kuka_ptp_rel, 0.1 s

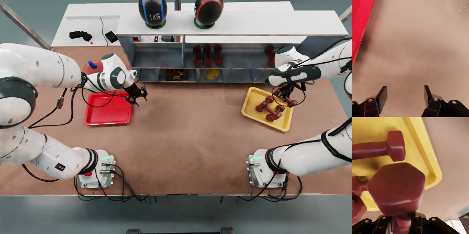R joints 20 9 -28 -137 -33 120 -19, 374 -701 132, -38 -50 -78, 62 -77 19, 27. L joints -28 8 0 -140 -30 140 -36, 375 259 100, -21 -27 -94, 54 -83 12, 63. Camera -46 20 935, 35 1 -94, 0 -100 -1

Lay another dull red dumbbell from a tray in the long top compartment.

R: PTP_REL {A1 0.01, A2 0.03, A3 -0.05, A4 0.03, A5 0.01, A6 0.03, A7 -0.02}
R: GRIP(0.0)
